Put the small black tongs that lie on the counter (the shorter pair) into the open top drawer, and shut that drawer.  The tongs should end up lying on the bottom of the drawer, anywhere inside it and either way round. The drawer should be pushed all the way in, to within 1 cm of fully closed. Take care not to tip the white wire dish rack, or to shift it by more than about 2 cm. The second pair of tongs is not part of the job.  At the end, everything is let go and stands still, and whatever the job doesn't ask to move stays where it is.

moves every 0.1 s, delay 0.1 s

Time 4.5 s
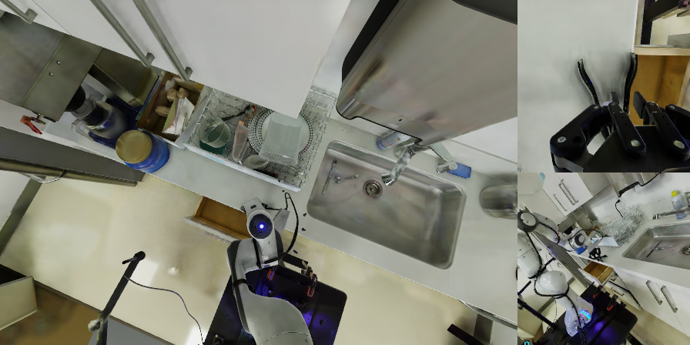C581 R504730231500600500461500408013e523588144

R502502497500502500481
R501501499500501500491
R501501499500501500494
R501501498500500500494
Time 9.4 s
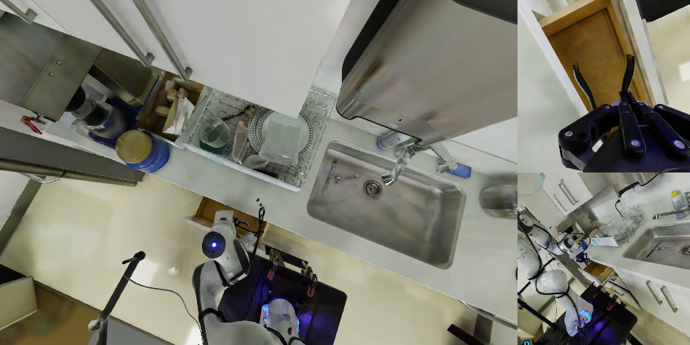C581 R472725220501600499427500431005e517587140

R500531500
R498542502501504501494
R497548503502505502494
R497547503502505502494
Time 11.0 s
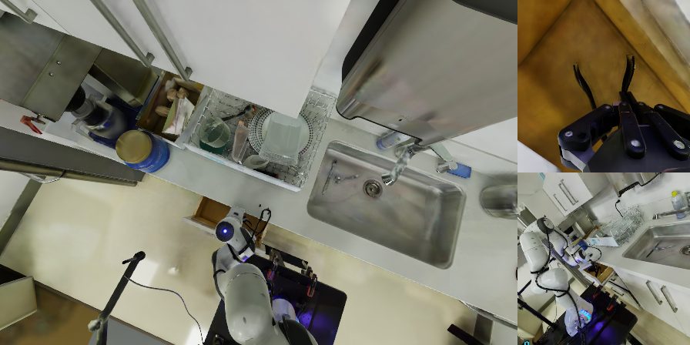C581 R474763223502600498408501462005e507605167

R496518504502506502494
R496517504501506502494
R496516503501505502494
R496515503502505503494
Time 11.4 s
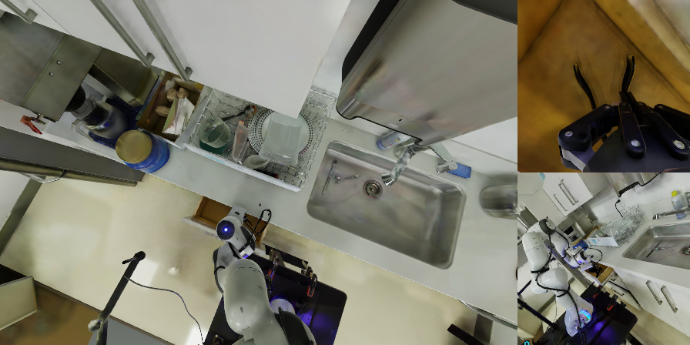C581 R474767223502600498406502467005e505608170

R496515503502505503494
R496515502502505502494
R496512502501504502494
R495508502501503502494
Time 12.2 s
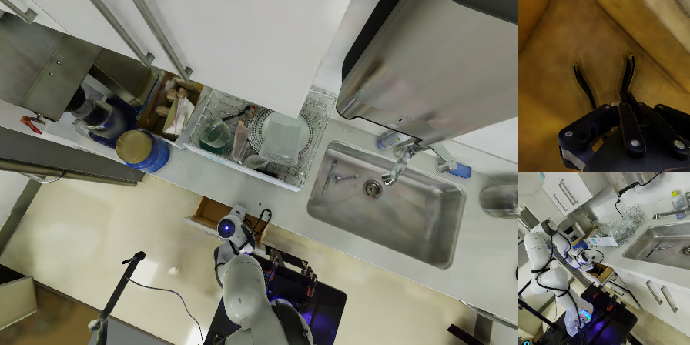C581 R474770224502600499405501470011e504610172

R496504500501501502516
R497504499501501502506
R498502498
R499501498
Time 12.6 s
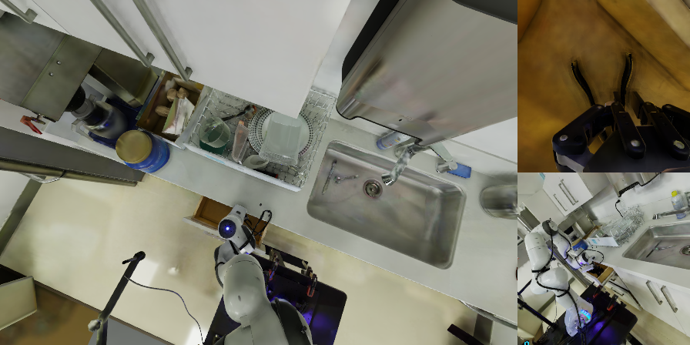C581 R473772225500600500404500471022e504611172

R500499498
R500498498
R500498498
R500498498
R501498498
R501498499
R501498499
R501498499
R501498499
R501498499
R501498500
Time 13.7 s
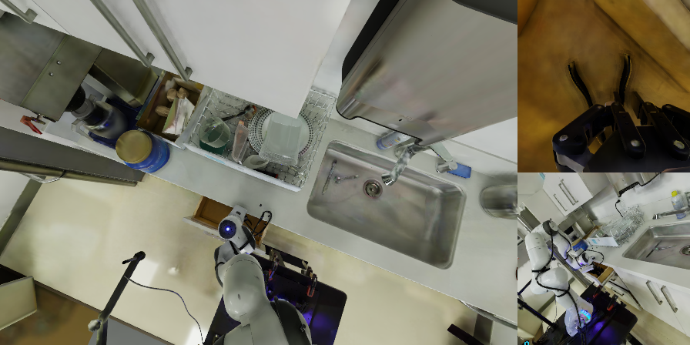C581 R473772224500600500404500471022e504611173

R501498500
R501498500
R501498500
hold
R500483498
R499467495
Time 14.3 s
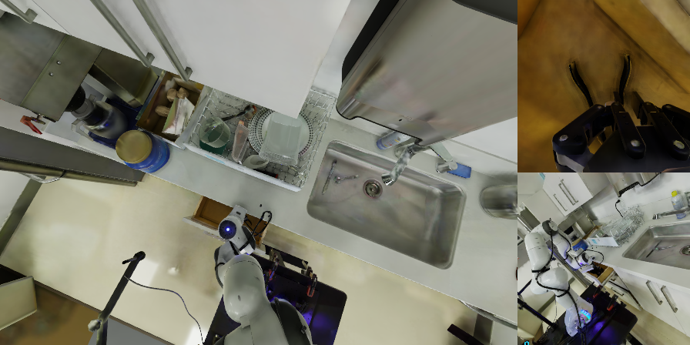C581 R473770224499600501404500471022e505608170

R498449492
R499437489
R501425488499501498500
R503419488500502497500
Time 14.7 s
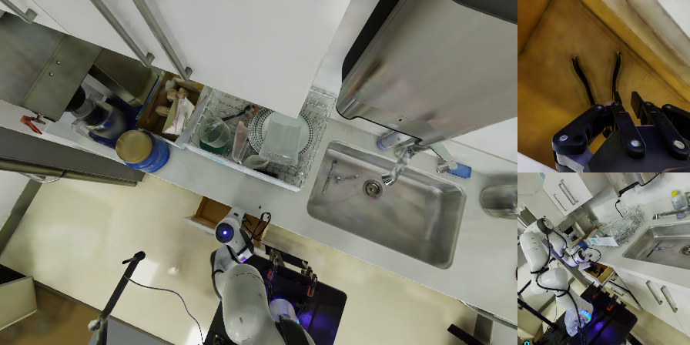C581 R471757223499600501404499471022e508601162

R498423476502503496500
R492429464503505495500
R481451446505508494500
R473470434506510493500
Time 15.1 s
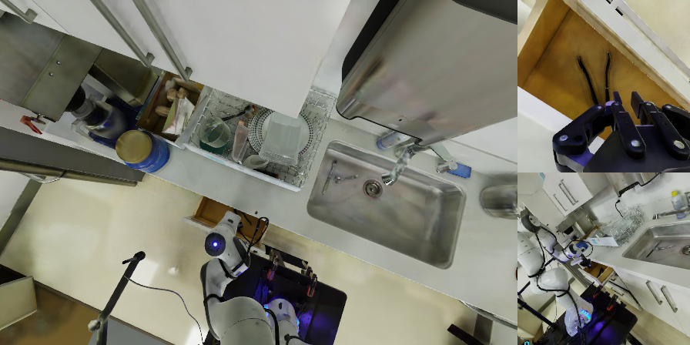C581 R466735214502600505403503475022e512590144

R469492428508511492500
R469505429508511491500
R475528444508511492500
R481546459508511492500
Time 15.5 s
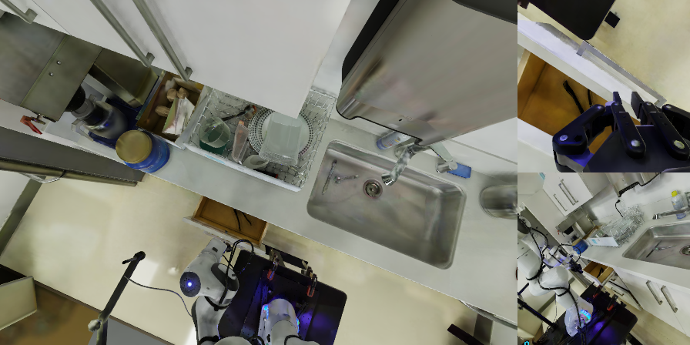C581 R456736192510599512402512483022e510588137

R488564479507511494500
R491578492506510495500
R490579502504508497500
R489576508503507498500
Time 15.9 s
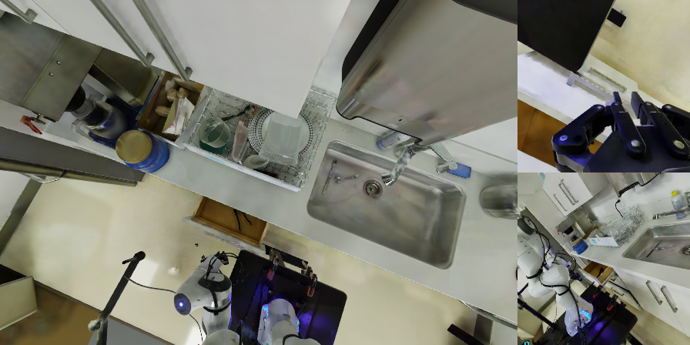C581 R456751185517597517402518491022e502592143

R488555511502505499500
R487536513502503500500
R488519513503502500500
R489510513503501501500
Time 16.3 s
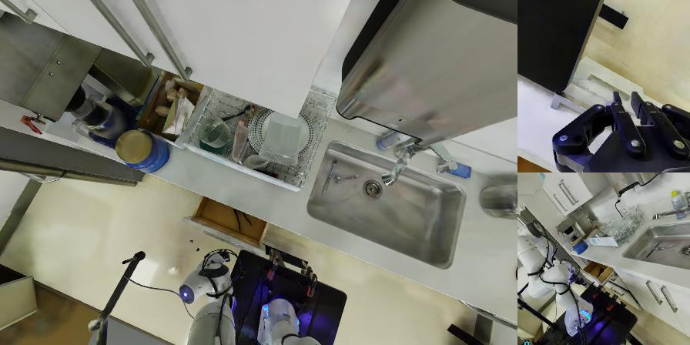C581 R456763185519597516402520494022e494600152

R491506511503501501500
R493506510
R495507508
R496507504
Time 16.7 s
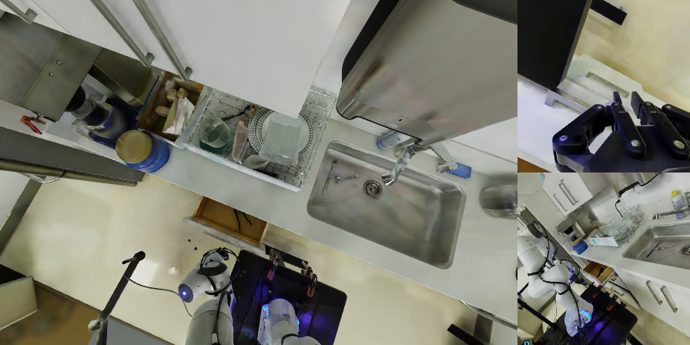C581 R454764188518597518402519495022e492601153

R498505502
R498503500
hold
hold
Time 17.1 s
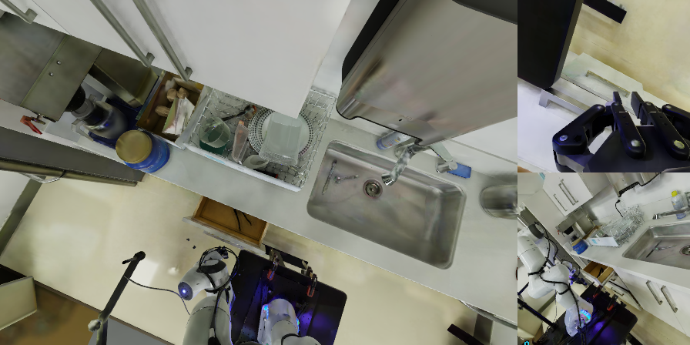C581 R453765188518597518402519495022e491602154

R501498500
R501498500
R501498500
R501498499
R501498499
R501498499
R501498499
R501498499
R501498499
R501498499
R501498499
R501498499
R501498499
R505498509501501500500
R509498518503501499500
R512499527504502499500
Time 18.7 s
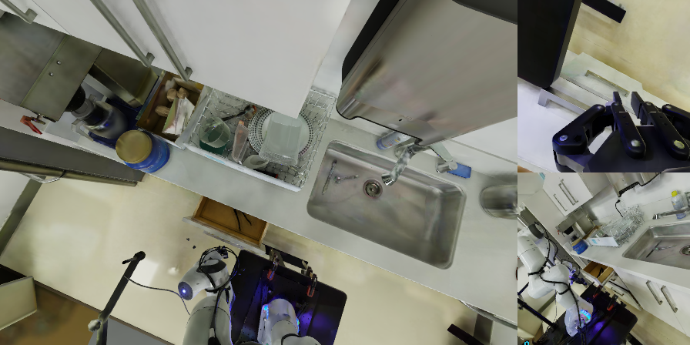C581 R454765190518596519402519496022e491602154

R513500533505503499500
R514501540507504499500
R515501547509505499500
R514502546509504498500
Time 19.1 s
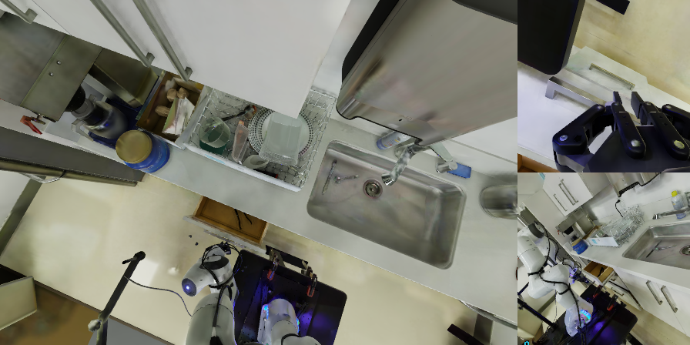C581 R458764196519595523402520499021e492602154

R516503552509505498500
R517505555510505497500
R514506550509505497500
R515507553510505497500
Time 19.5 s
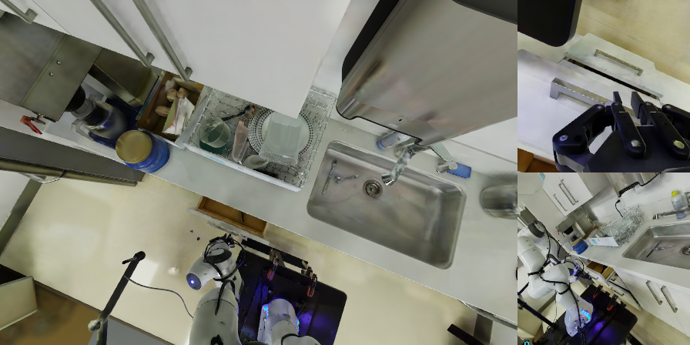C581 R463763209520593531402519506021e492603156

R516508556511505496500
R515508551510504496500
R516507554510504496500
R516507554509504496500
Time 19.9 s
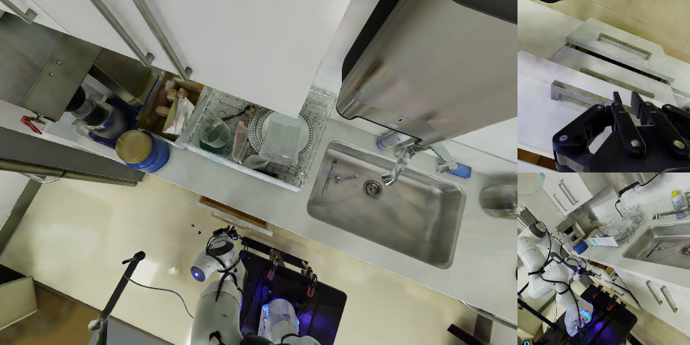C581 R467763218522591536402519511021e492605158

R516507552509504496500
R512507543507503496500
R511507539506502496500
R510507535504501496500
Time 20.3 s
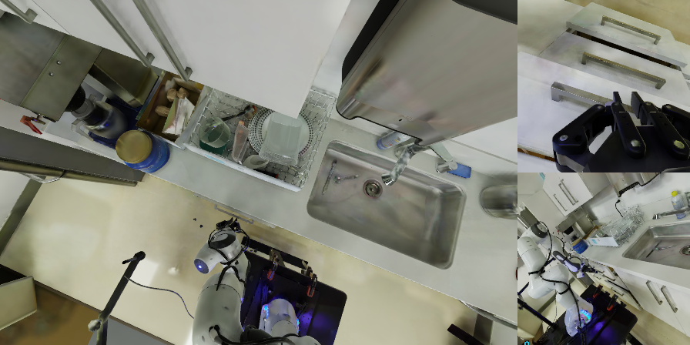C581 R471763228524588540403520515021e491607160

R509507533503501496500
R509507531503501497500
R509507530502500497500
R509507529502500497500
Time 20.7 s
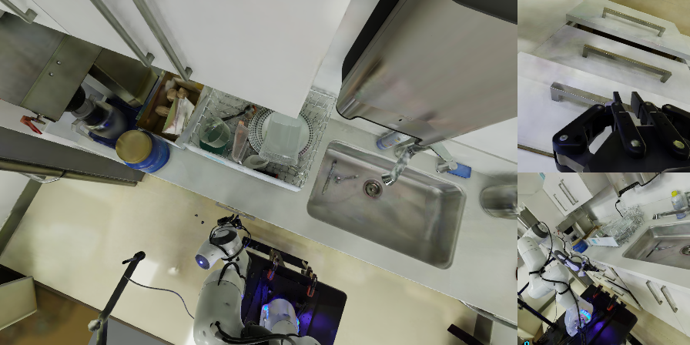C581 R472763232525588541403519517021e491608162

R508507528501499497500
R508507527501499497500
R508507527501498497500
R507507524501498497500
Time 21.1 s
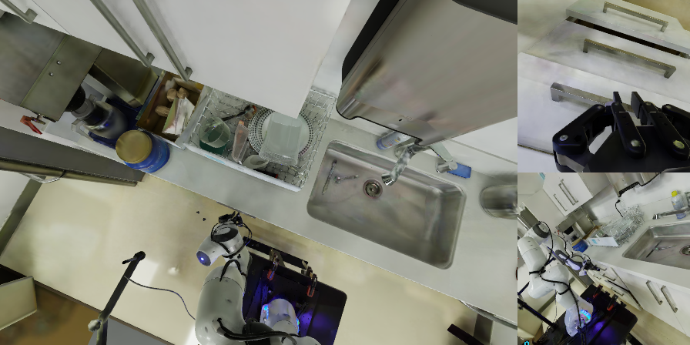C581 R473763235525587542403520517021e491609163

R506507521500498497500
R505507518500498497500
R504507516500498497500
R503507515
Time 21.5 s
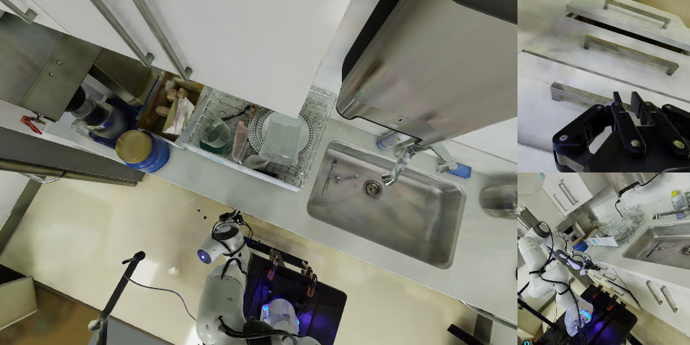C581 R474763236525587542403520517021e491609163

R503507515
R503507514
R503506511
R503505511
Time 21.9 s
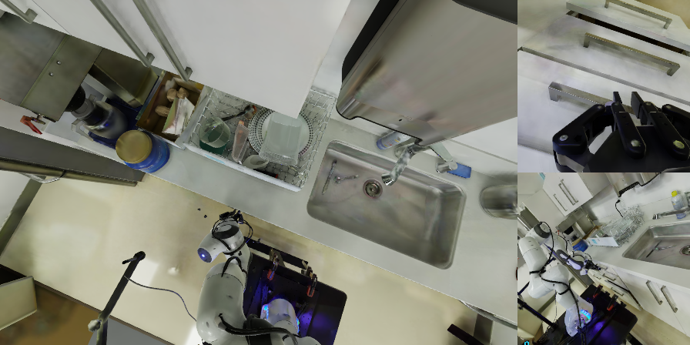C581 R474764237525587542403521515021e491610164

R503503511
R499501497
R494499484
R489490470501501498540
R484480457501501499540
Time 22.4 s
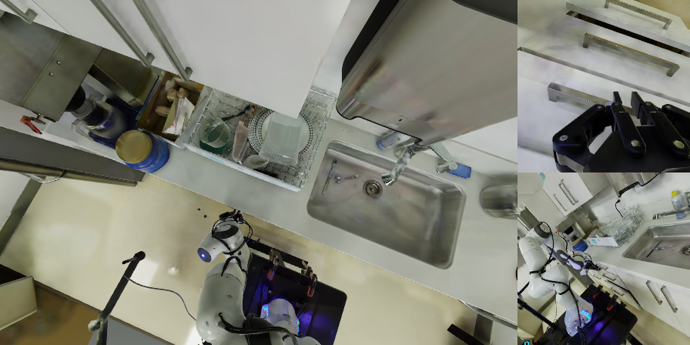C581 R473764236525587542403521514025e491609163

R485467454501502499540
R490456456501502499540
R498461466500503499540
R505472475500502499535
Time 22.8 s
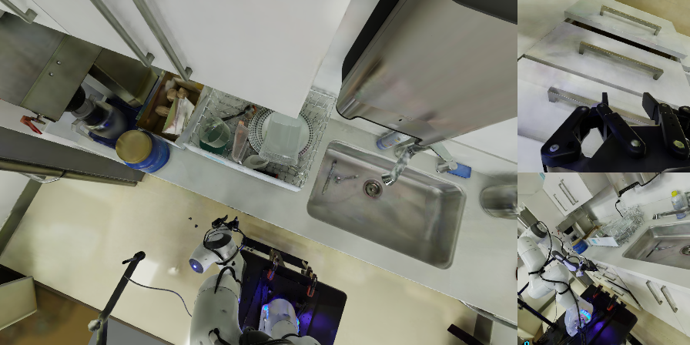C581 R466756228525587543403520515062e492605158

R509484481499502498526
R509493484499502498517
R507497485498501498508
R506498486
